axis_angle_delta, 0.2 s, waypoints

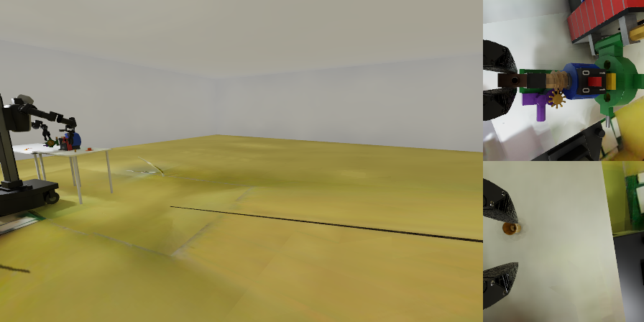R 358 -376 114, -7 11 -99, 17 98 10, 55. L 382 192 122, -16 -48 -86, -94 33 -1, 18. Camera -1644 -3842 562, 90 38 -21, 39 -92 0

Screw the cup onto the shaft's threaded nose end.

right position: 2.3 -2.1 -1.2; rotation: -0.62 -0.47 0.62 7.1; gripper: 5.5
left position: 0.0 0.0 0.0; gripper: 0.4
